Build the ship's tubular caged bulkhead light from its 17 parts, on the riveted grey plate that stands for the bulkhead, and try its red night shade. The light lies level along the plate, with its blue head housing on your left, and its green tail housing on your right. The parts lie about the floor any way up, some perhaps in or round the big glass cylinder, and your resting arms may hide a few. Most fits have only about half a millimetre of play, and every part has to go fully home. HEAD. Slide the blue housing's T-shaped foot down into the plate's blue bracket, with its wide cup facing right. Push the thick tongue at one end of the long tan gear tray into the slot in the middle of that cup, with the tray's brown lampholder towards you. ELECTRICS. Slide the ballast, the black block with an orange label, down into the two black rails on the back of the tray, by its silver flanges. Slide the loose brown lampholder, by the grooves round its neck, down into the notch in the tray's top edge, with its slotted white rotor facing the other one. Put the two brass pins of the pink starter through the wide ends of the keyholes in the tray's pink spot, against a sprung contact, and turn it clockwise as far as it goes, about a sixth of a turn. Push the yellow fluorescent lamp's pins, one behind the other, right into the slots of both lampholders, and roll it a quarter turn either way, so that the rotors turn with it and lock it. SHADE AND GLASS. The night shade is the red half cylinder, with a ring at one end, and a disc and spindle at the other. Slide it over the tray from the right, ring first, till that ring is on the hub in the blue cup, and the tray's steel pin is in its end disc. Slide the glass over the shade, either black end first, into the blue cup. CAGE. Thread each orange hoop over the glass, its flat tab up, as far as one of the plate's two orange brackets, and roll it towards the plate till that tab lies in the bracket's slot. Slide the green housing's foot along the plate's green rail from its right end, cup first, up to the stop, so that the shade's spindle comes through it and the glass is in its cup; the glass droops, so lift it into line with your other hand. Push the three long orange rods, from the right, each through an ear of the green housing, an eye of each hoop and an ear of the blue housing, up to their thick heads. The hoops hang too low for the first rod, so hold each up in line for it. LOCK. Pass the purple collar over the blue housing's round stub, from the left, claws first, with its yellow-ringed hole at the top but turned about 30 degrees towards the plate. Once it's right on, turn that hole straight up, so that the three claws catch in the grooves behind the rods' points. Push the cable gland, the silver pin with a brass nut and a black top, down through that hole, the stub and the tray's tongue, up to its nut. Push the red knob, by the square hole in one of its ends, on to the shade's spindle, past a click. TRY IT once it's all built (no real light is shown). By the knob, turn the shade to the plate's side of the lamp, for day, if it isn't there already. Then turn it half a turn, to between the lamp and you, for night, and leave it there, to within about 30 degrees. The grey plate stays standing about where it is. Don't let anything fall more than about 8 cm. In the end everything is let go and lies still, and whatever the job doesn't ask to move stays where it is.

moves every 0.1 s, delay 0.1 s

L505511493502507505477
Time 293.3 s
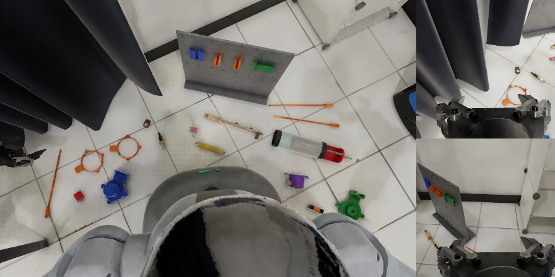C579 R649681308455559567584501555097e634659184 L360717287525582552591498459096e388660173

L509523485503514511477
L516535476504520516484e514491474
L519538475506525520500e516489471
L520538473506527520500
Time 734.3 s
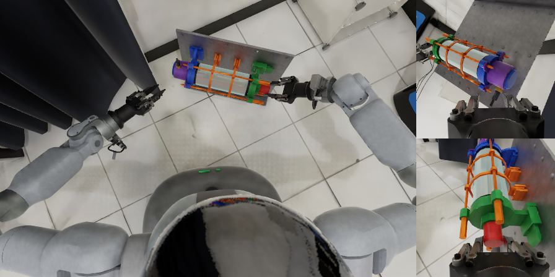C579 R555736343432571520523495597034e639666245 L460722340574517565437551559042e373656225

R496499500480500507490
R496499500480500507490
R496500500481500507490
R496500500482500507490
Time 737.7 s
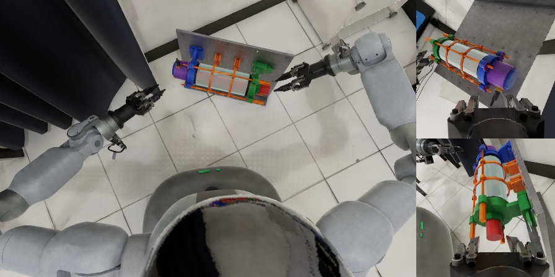C579 R564727344423563488520542589048e633664264 L460722340574517565437551559042e373656225

R520491501
R507499499
hold
hold
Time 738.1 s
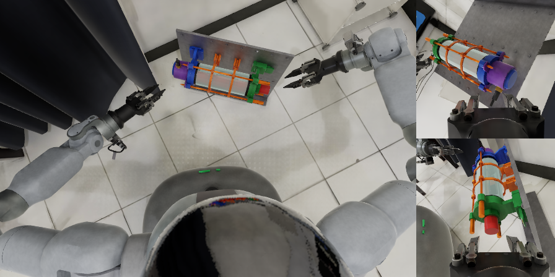C579 R570723345424564489522541589048e636658264 L460722340574517565437551559042e373656225

hold
hold
hold
hold
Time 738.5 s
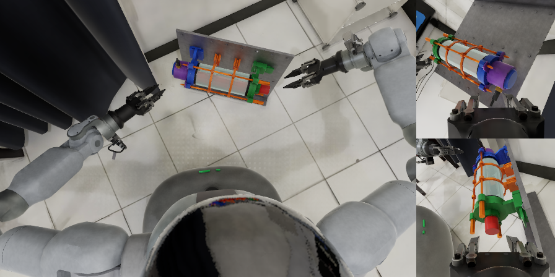C579 R570723345424564489521541589048e636658264 L460722340574517565437551559042e373656225

hold
hold
hold
hold
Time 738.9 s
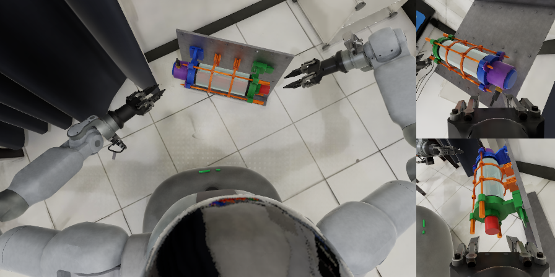C579 R570723345424564489521541589048e636658264 L460722340574517565437551559042e373656225

hold
hold
hold
hold
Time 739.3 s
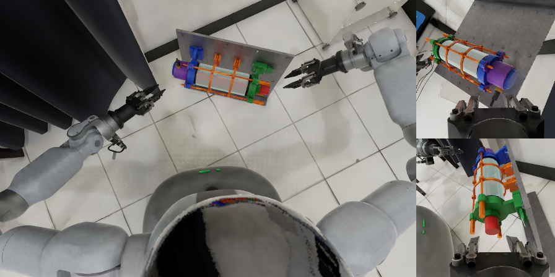C579 R570723345424564489521541589048e636658264 L460722340574517565437551559042e373656225

done
